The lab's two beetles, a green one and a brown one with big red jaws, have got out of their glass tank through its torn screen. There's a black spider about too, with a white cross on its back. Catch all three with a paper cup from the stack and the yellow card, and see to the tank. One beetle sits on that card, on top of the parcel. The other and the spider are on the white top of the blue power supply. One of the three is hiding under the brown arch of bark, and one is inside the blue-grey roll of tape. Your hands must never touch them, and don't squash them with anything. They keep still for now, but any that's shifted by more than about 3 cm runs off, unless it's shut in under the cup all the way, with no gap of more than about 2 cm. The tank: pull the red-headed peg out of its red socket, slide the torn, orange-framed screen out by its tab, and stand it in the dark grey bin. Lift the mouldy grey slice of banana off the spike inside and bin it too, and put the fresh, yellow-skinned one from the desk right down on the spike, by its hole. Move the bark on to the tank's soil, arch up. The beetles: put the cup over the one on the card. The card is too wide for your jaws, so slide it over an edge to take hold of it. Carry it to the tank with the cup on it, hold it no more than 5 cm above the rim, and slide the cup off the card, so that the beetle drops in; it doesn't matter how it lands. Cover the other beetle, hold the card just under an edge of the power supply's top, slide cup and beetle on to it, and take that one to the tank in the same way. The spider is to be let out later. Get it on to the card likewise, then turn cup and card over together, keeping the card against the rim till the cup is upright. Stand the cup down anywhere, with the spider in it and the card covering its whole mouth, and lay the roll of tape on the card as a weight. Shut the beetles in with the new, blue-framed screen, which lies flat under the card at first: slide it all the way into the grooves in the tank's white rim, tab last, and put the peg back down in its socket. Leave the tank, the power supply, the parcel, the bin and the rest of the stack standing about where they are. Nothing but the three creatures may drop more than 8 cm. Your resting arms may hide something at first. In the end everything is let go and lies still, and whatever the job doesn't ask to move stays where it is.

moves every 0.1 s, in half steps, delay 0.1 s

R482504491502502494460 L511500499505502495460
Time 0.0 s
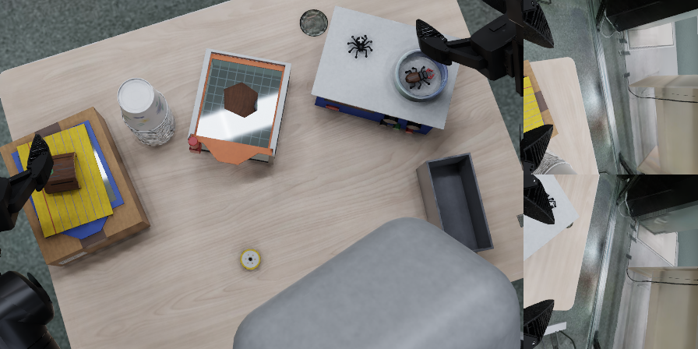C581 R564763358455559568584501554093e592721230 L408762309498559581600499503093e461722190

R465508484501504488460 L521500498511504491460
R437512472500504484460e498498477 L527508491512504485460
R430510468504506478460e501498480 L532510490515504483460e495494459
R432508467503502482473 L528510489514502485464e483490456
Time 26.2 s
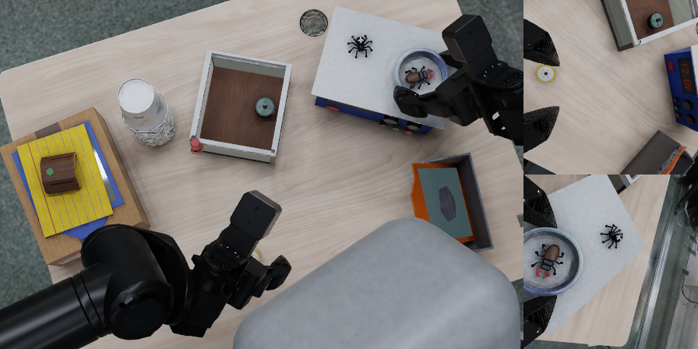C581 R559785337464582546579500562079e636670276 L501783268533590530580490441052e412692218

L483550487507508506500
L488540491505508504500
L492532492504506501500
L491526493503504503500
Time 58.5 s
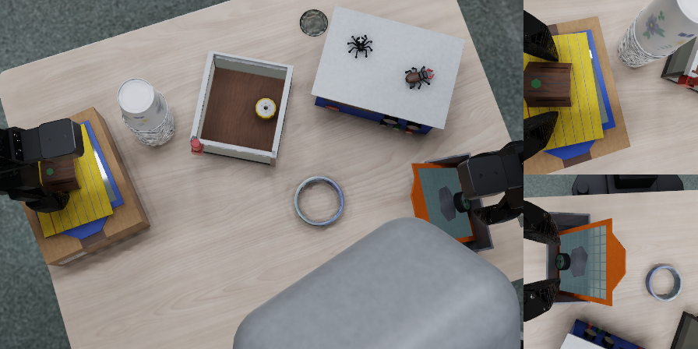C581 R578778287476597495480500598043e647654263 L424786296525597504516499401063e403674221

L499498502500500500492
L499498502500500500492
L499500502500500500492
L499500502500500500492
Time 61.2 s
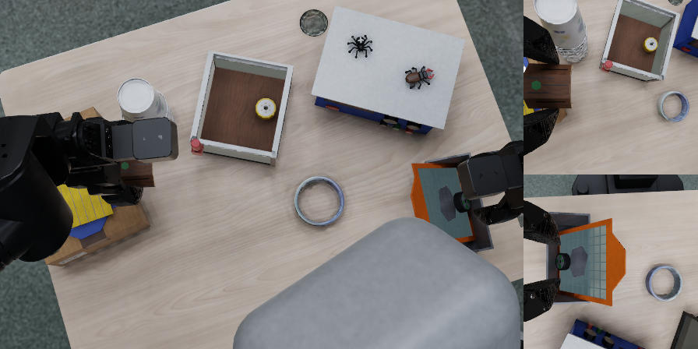C581 R578778287476597495480500598043e647654263 L457766295525597504505503400056e403672224

L555500527500506500500
L572500532501508498500
L542502520
L538508527500504500500
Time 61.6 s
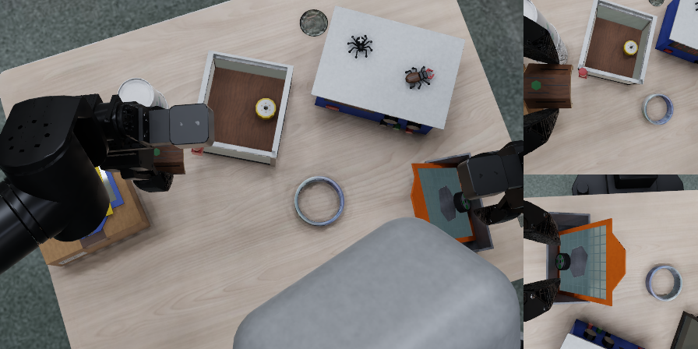C581 R578778287476597495480500598043e647654263 L468766300526597503501503400056e408675232

L541516538498504501500
L556518545498506501500e550530551
L535512530e533524530
L533520530499502498500
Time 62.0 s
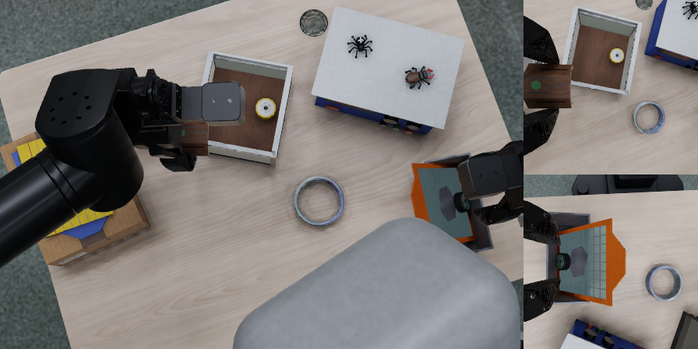C581 R578778287476597495480500598043e647654263 L477768307525597502498502400056e415678241

L531530544
L542532551498504499500
L526522532
L523526531
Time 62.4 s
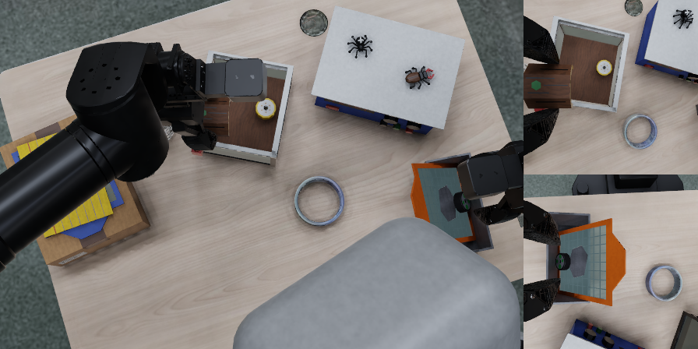C581 R578778287476597495480500598043e647654263 L483773315526597501496502400056e424682248

L525534544498502501500
L535538547
L521554529
L509570511
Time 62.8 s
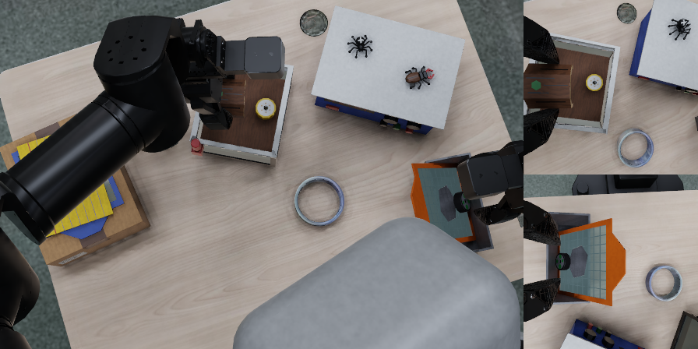C581 R578778287476597495480500598043e647654263 L489779324526597500495501400056e434684254

L501552498
L499546496
L500548500
L500554492
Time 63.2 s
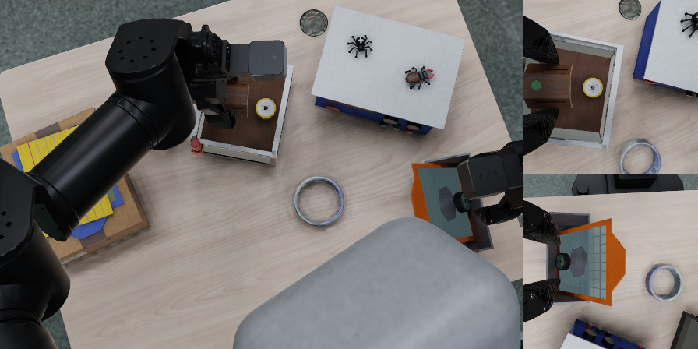C581 R578778287476597495480500598043e647654263 L489789325525597500495501400056e440688255

L500544494
L501536496
L501530496
L501524496
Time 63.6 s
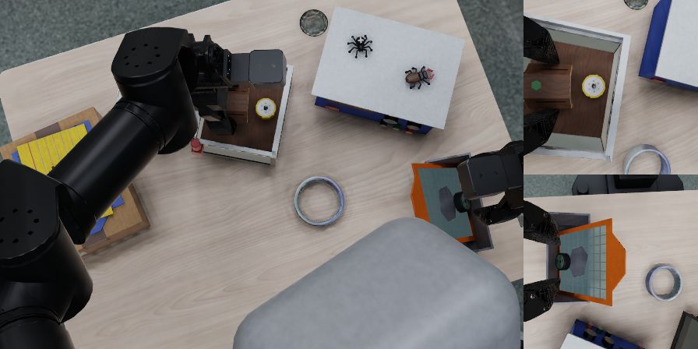C581 R578778287476597495480500598043e647654263 L489797325525597499495501400056e445691255

L499520496
L501514496
L501516496
L501518498
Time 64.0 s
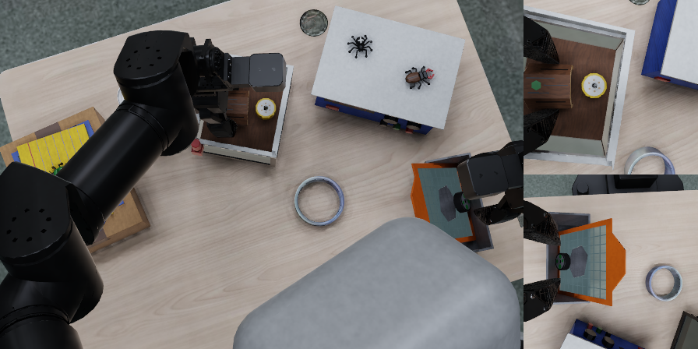C581 R578778287476597495480500598043e647654263 L489800325525597499495501400056e448692255

L499520496
L501514496
L501508496
L501504496
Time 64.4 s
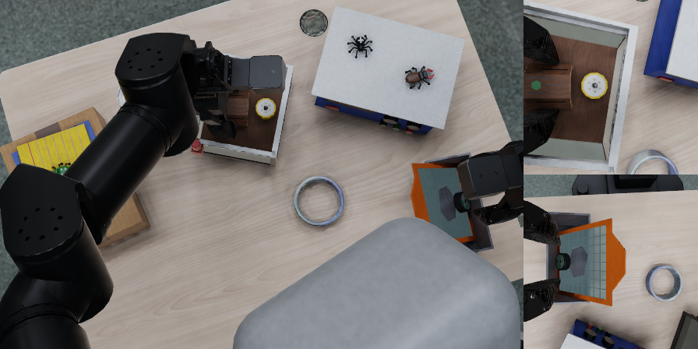C581 R578778287476597495480500598043e647654263 L489802325525597499495500400056e450693256

L501502496
L501502496
L501504496e507506498
L501504498e507506498
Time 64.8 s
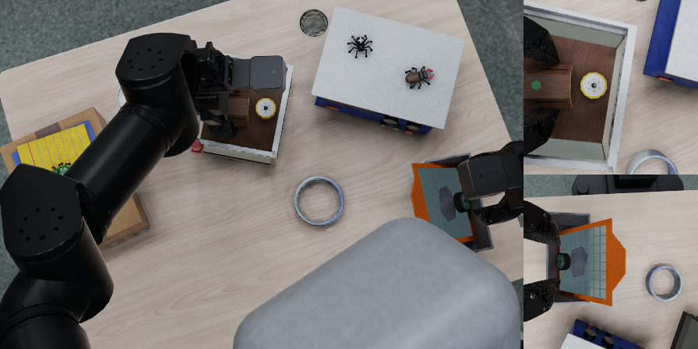C581 R578778287476597495480500598043e647654263 L489802325525597499495501400056e450693256

hold
hold
hold
R481492501499502504538 L501500498498500499514
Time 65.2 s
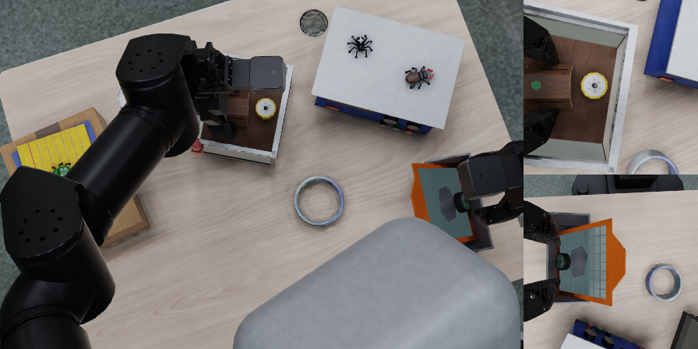C581 R578778287476597495480500598043e647654263 L489803325525597499495501400056e450693255

R464482503500506508538 L501500498498500499506
R442472507500508515529
R432468506497508518512
R438472508498506516500
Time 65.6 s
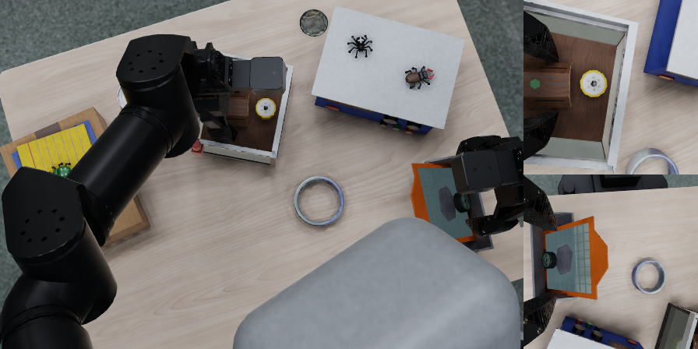C581 R570774287469595495485501599080e647654264 L489803324525597498495500400063e450693255

R440476508500508515500 L499484502
R432476506502508517500 L499472502
R424474506501508519500 L499462504
R453484504499504510500 L499474504
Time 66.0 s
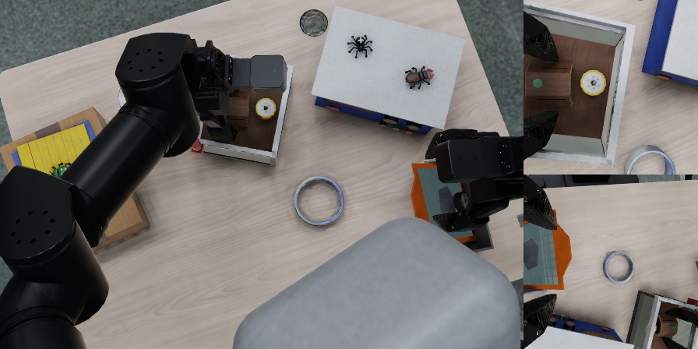C581 R557770288458591497492500600081e646655266 L489800324525597498495499400062e448693255

R453488504501504511500 L501462504
R437486503502508515500 L499444502
R427484503502508517500 L500430506
R456492500500504508500 L500456506
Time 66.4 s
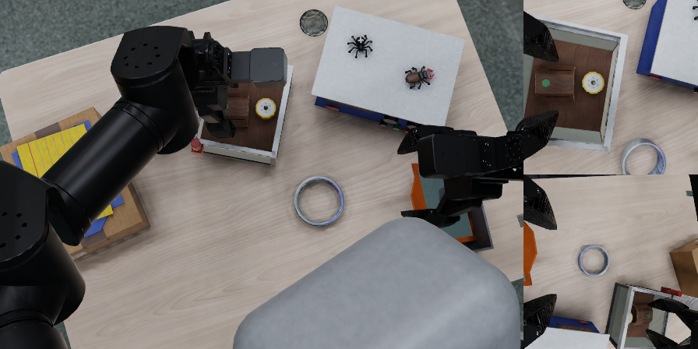C581 R546766289449586500497498600081e644657270 L489792324525597498495499400062e442690254

R458494503500504508500 L499460504503496497518
R440492506501506513500 L495452496504488493518
R426488505502506517500 L492440500507486491514
R456494500502504509500 L496462501504492495506
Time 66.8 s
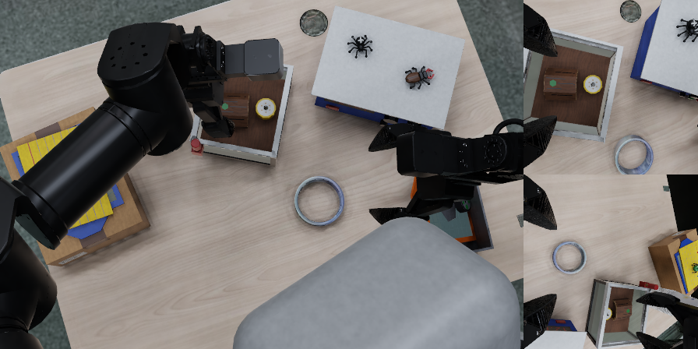C581 R534764290442581503501497600081e640660274 L489783324528596501501501400077e435688252

R458494501500504508500e487524509 L496476501506490493500
R439490504500506515500e482530512 L492478498507482489500e468516464
R424486504499508518500 L488476492508480486500e463518454
R459494499497504510500 L496486493505488491500
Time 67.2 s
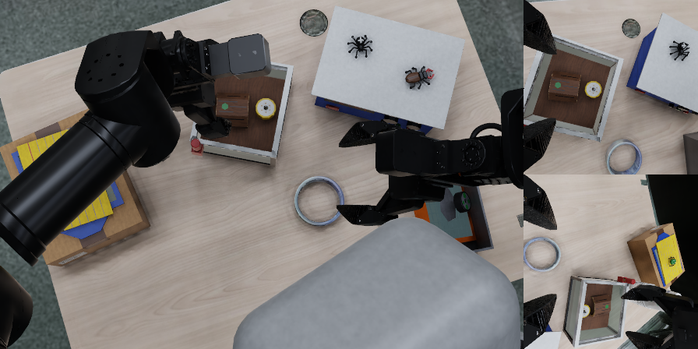C581 R523762291435575506506497600081e637665277 L487777324533594509511505401080e429688247

R458490503499504510500 L493484494505486491500
R442486509500506516500 L493476494508480488500
R439486504498506516500 L488478492506480487500
R453492504497506512500 L486474490508478486500
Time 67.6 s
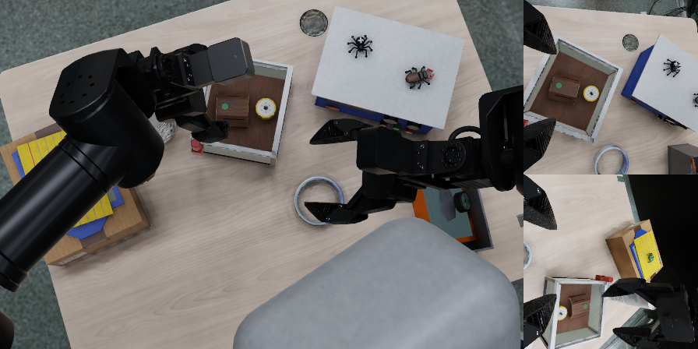C581 R511759292427568508510499599081e633669281 L485773323540590518524508403080e423691238

R453490504499504512500 L483468487511472484500
R472494503500502506500 L478468482511468484500
R491500502 L478468482512468485500
L474470480512468487500
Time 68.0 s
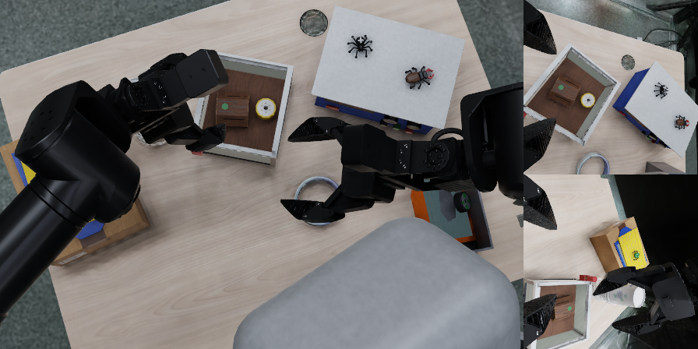C581 R505757292424564509512500599081e630672282 L482767321543584533543512411080e418694228

L471472477511466489500
L470474475511466491500
L468476473511466491500
L465478476510466492500e512530420
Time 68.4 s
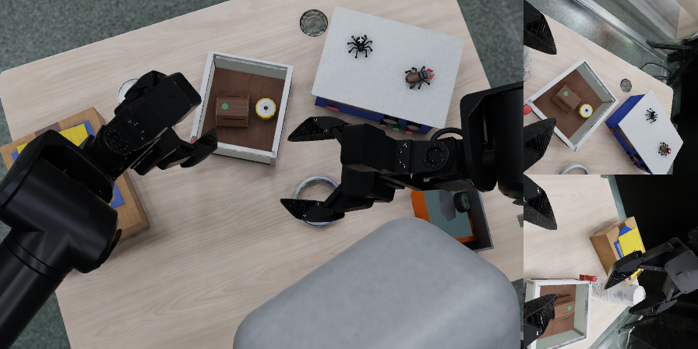C581 R505757293424564509512499599081e630672283 L476762317539577550565516426080e415698213

L463482475508466494500e519532424
L468484479507464491500
L469488483507464491500
L471492492502464492500
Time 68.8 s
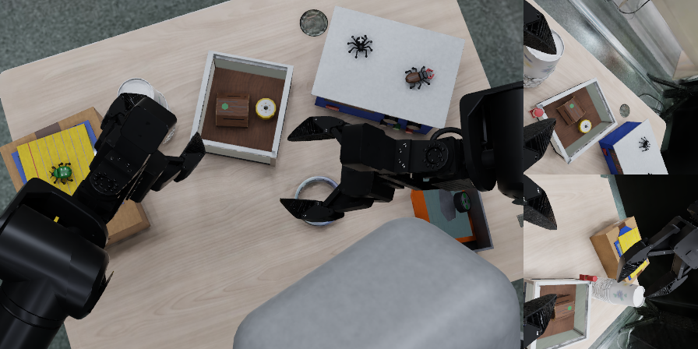C581 R505757293424564509512500599081e630672283 L468758313528572564582516446080e419704200

L472496495498464491500
L476496506496464491500
L475500508494464490500
L478500513494464490500
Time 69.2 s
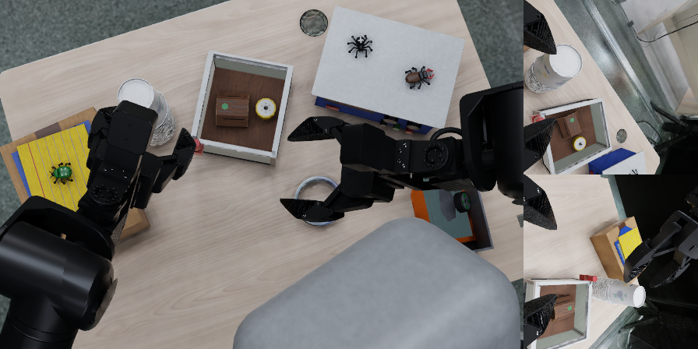C581 R505757293424564509512500599081e630672283 L462758313514572568594511469080e430711195

L480504511494468490500
L489502509496478493500
L490504508495482495500
L490504508495482495500e526510518
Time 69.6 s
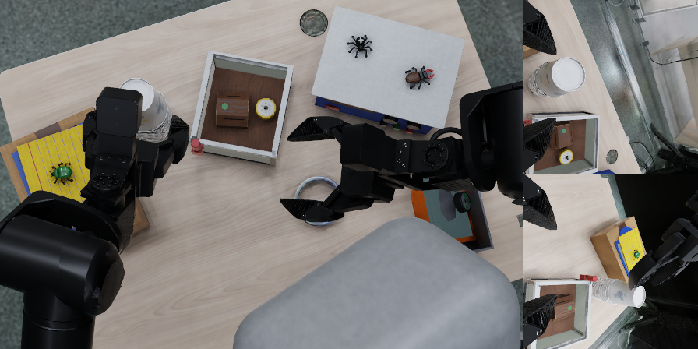C581 R505757293424564509512500599081e630672283 L458759315503575567599505490080e443718199

L489500511498482493500e524508519
L485500508497488497500
L490502508497488497500
L489500509497484495500
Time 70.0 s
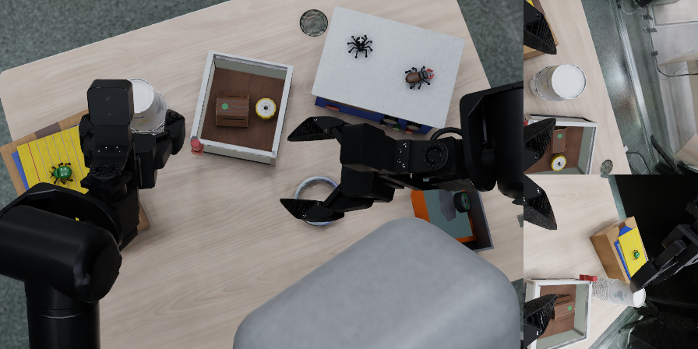C581 R505757293424564509512500599081e630672283 L456759316499576565600502499080e447720201

L494500507499490498500e507502512
L499498504e490496506
L496500501
hold
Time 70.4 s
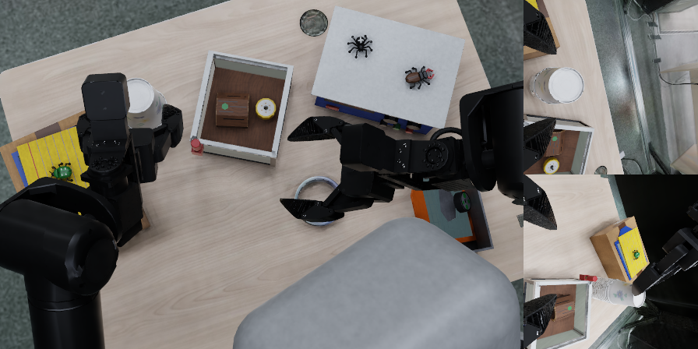C581 R505757293424564509512500599081e630672283 L455759317496577564600501505080e449720203

hold
L498512508
L496524513501500498500
L498534514
L498534514e471490507
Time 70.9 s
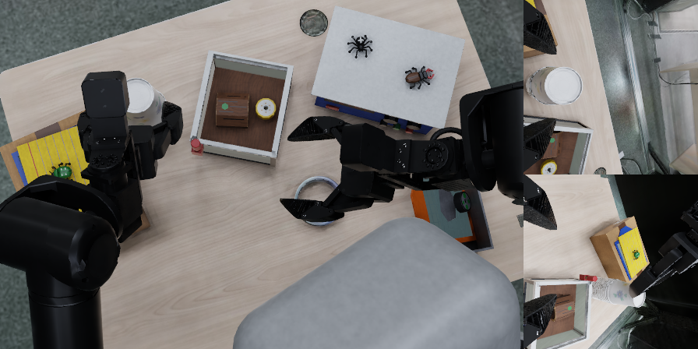C581 R505757293424564509512500599081e630672283 L455762318497576565600500505080e448720203

L501526511e471490507
L496522507
L500516508
L500516506
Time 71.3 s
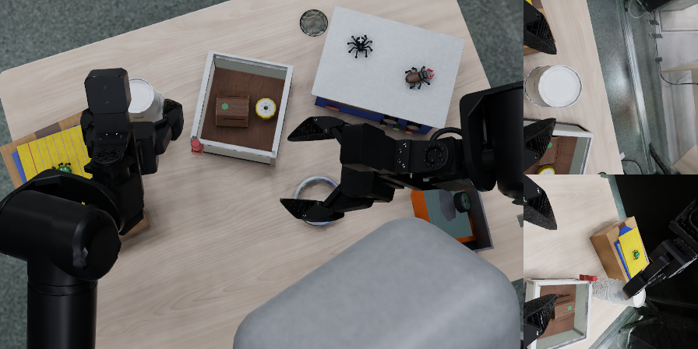C581 R505757293424564509512500599081e630672283 L454768321497576564600500505080e444718203

L500514506
L501510504e486494506
L501508504e486494506
L496510505
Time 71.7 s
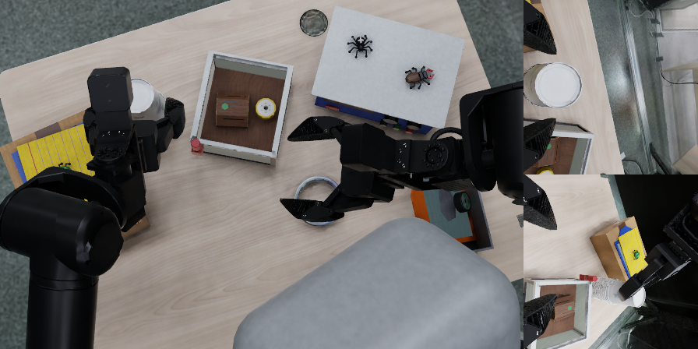C581 R505757293424564509512500599081e630672283 L454770322497576564600500505080e443718204

L501510504
L501506502498500499495
L501502502498500499495
L501498502500500500495
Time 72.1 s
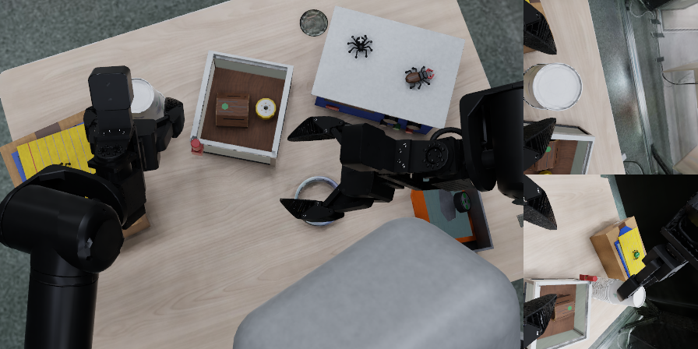C581 R505757293424564509512500599081e630672283 L454772322497577564600500505078e442718205

L500498500500500500492
L500500500500500500492
L500500500500500500492
L500500500500500500492
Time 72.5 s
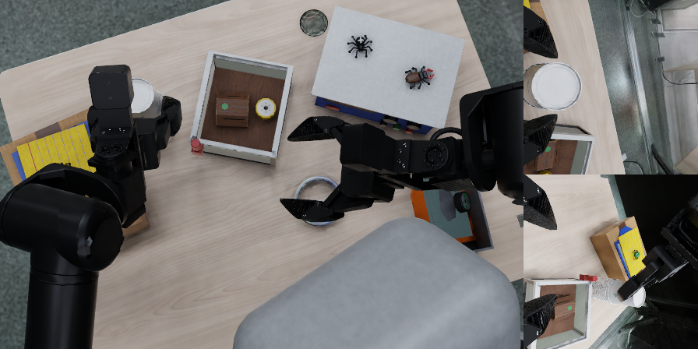C581 R505757293424564509512500599081e630672283 L454772322497577564600500505070e442718205

L500500500500500500492
L500498500500500500492
L500500500500500500492
L500500500500500500492
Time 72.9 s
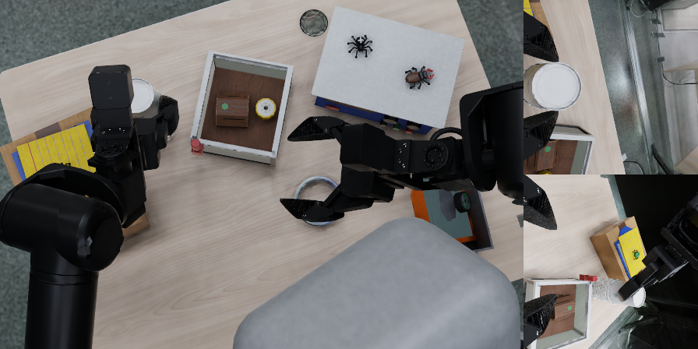C581 R505757293424564509512500599081e630672283 L454772322497577564600500505062e442718205

L500500500500500500495
L500500500500500500495
L500500500500500500506
hold
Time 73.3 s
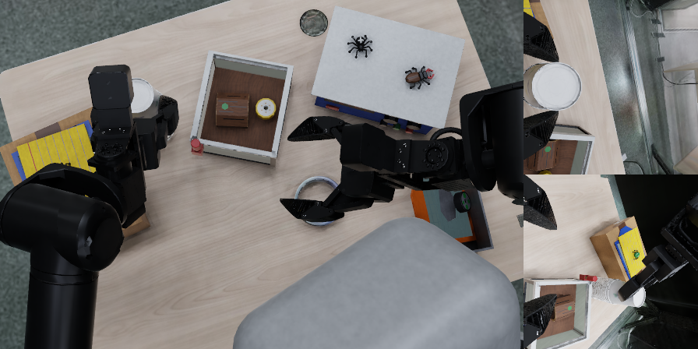C581 R505757293424564509512500599081e630672283 L454772322497577564600500505062e442718205

hold
hold
L500486500
L500472500
L501448504
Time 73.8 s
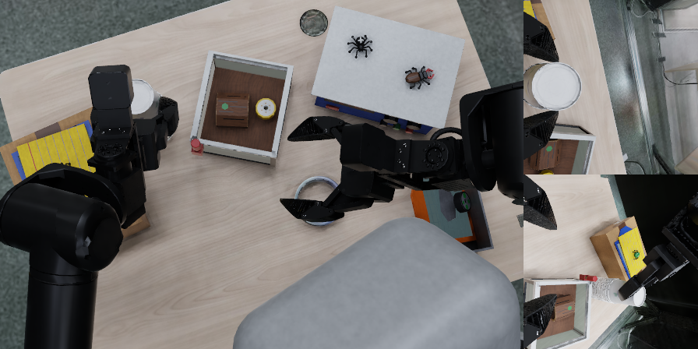C581 R505757293424564509512500599081e630672283 L454770322497577563600500505062e442718206

L498436506
L498418508
L498408508e506496537
L477424494504492499500e500498515
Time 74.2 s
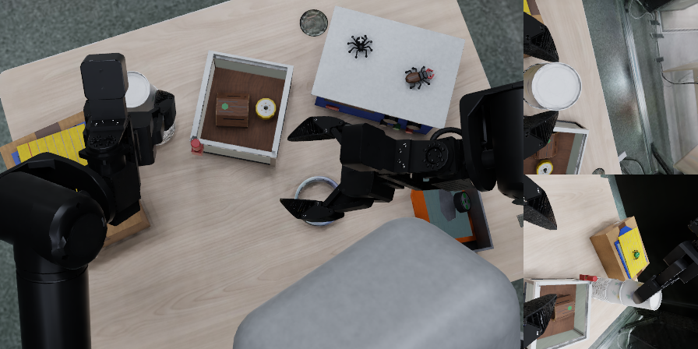C581 R505757293424564509512500599081e630672283 L455758321497578563600500504062e445718209

L447450475504486501500
L456476471500488500500
L457492469500486500500
L449500461500482500500e475498454
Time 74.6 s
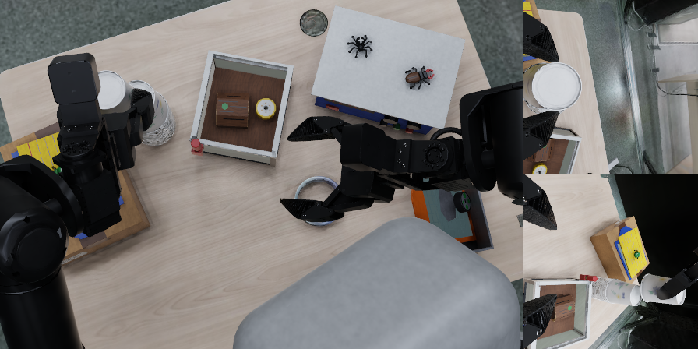C581 R505757293424564509512500599081e630672283 L447748318492577564599500512062e445718209

L440504453500482500500e462492442
L434514453499482502500
L440518454500482500500
L444522454498484499500e468486437
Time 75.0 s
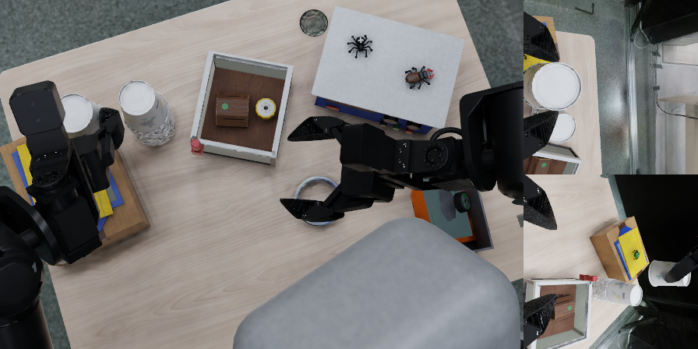C581 R505757293424564509512500599081e630672283 L436749309484576563597500524062e441718199

L449534459500486500500e462480434
L451548460497486503500
L463554461498488501500
L473556472498492499500
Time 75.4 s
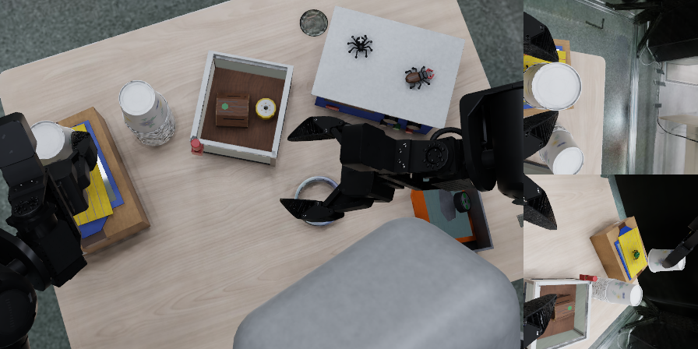C581 R505757293424564510512500599081e630672283 L426756302477576561594500535062e437715188

L480560476498494499500
L490554483
L495538486
L498530491
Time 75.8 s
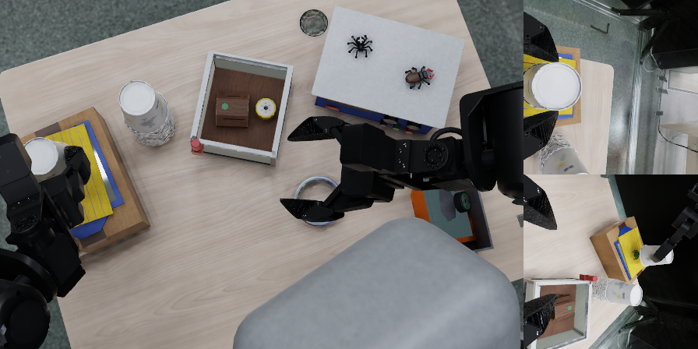C581 R505757293424564510512500599081e630672283 L422766299475576560592500538062e437714182

L501528498
L503530497
L501526496
L501522496
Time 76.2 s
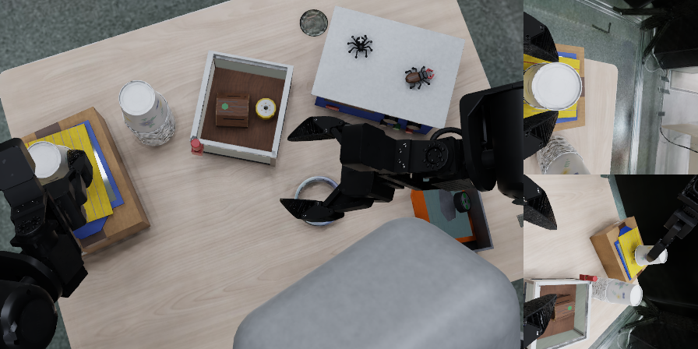C581 R505757293424564510512500599081e630672283 L421770299475576560592500538062e437714181

L501516496
L501514496
L501516496
L501520496
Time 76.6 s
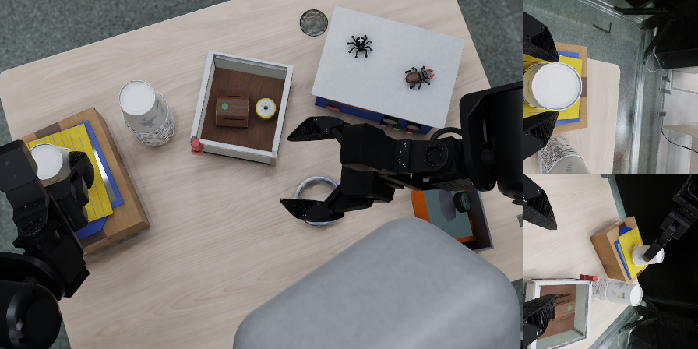C581 R505757293424564510512500599081e630672283 L421773298475576560592500538062e437714180

L503516497
L501508496
L501504498
L501504498
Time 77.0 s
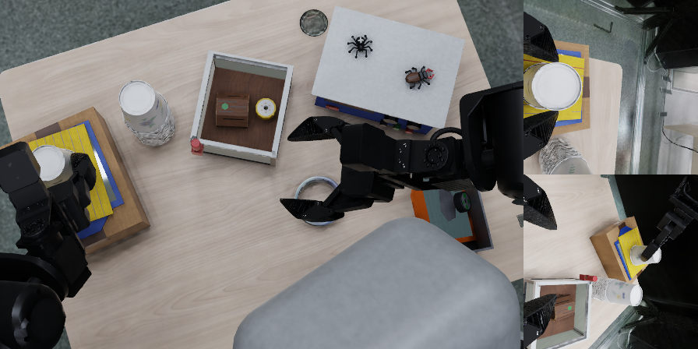C581 R505757293424564510512500599081e630672283 L422775298475576560592500538062e438714180

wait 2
L501502498498498499526
L501502498500498500526
L500500500500500500521
L500500500500500500509
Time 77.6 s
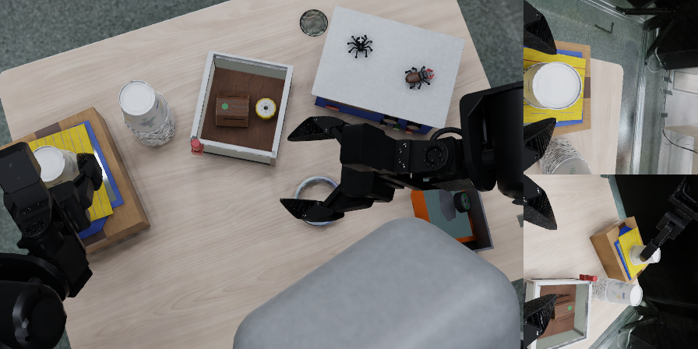C581 R505757293424564510512500599081e630672283 L422775298475577559592500539083e438714180

hold
hold
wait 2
L496500507492500498500
L494500515487498494500
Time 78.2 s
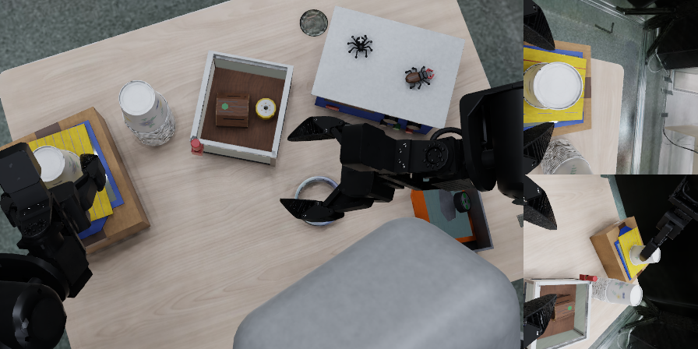C581 R505757293424564510512500599081e630672283 L422776298476578558592500539088e438714182

L483494533484498491500
L482496536478498490500
L475492545474496489500
L478494548473496486500
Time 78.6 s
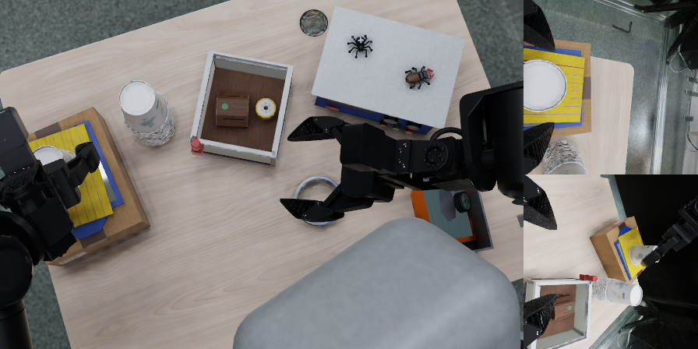C581 R505757293424564510512500599081e630672283 L420777302480587545592501539088e436715198

L477494552473496486500e473462636
L480498549471496486500e464442629
L480518536474498489460
L489530526482500491460
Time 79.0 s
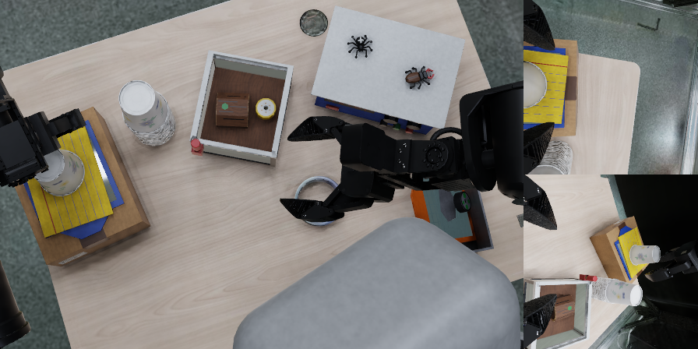C581 R505757293424564510512500599081e630672283 L416777310489596525591500542086e433709223

L494526513488500497460
L495520505496500501460
L498522501498500499474e476484497
L497522497498500499484e475484493
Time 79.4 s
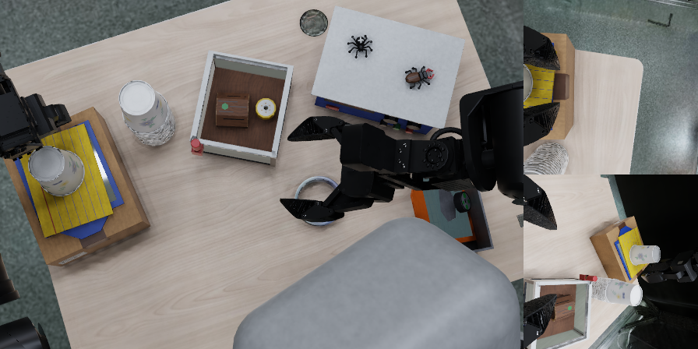C581 R505757293424564510512500599081e630672283 L416782314492598519591499542036e431703232

L489514493497500503494
L497512497
L498512499
L500510500
